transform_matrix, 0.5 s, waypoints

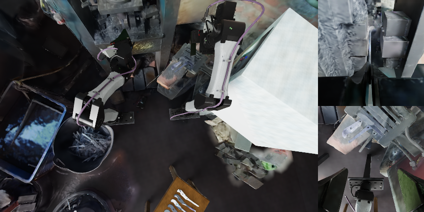R 273 -270 750, 44 2 -90, 0 -100 -2, 87. L 426 111 733, 96 29 -4, 4 2 100, 3. Camera -82 0 1335, 16 -6 -98, -9 -100 5
right matrix: 0.899 0.004 0.438 0.273 -0.004 -1.000 0.017 -0.270 0.438 -0.017 -0.899 0.750; gripper: 0.087
left matrix: -0.287 0.036 0.957 0.426 0.958 0.020 0.286 0.111 -0.009 0.999 -0.041 0.733; gripper: 0.003

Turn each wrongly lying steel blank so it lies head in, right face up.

left matrix: -0.277 0.048 0.960 0.430 0.961 -0.008 0.278 0.110 0.021 0.999 -0.044 0.727; gripper: 0.000
